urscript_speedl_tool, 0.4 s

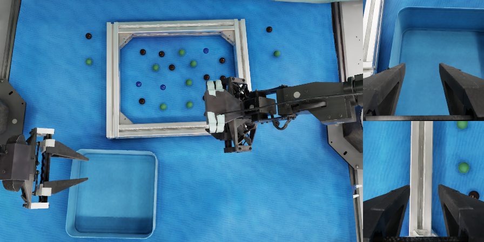R 84 699 152, -56 83 1, -7 -6 100, 29. L -186 672 44, 87 49 1, 2 -1 -100, 34. Camera 791, 3 98 21, 100 -3 0

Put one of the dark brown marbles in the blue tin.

speedl(in_tool([-0.034, 0.070, 0.007, -0.06, -0.46, 0.28]), a=5) # right
rq_move(143) # right
speedl(in_tool([-0.035, 0.130, -0.042, -0.11, -0.24, 0.05]), a=5) # left
rq_move(119) # left
